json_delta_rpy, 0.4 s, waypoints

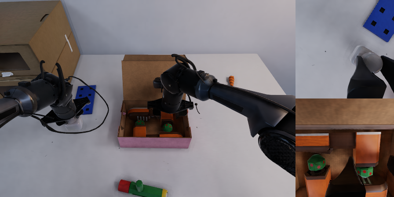R 374 -36 65, 18 2 -98, -2 -100 -2, 57. L 353 296 86, 28 22 -94, 60 -80 -1, 31. Camera 10 31 575, 65 1 -76, -1 -100 -1

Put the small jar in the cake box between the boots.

{"right": {"position": {"x": 43.2, "y": -74.6, "z": 94.5}, "rotation": {"roll": 3.1, "pitch": -11.5, "yaw": -3.7}, "grip": 0.58}, "left": {"position": {"x": -2.1, "y": -75.1, "z": 54.7}, "rotation": {"roll": 0.9, "pitch": -6.1, "yaw": -25.4}, "grip": 0.20}}
